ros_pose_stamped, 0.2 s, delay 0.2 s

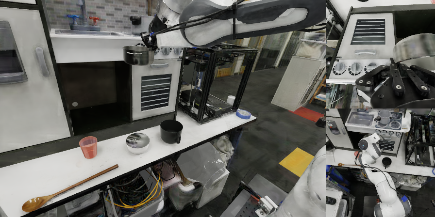R 616 155 486, 69 -16 -71, 21 98 -1, 6. Camera 91 537 585, 66 -58 -48, -63 -77 8
pose: {position: {x: 0.6159, y: 0.1552, z: 0.4860}, orientation: {x: 0.097, y: 0.919, z: -0.046, w: 0.378}}
gripper: {position: 0.0058}

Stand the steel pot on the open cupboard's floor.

pose: {position: {x: 0.6348, y: 0.2256, z: 0.3623}, orientation: {x: 0.107, y: 0.916, z: -0.061, w: 0.381}}
gripper: {position: 0.0001}
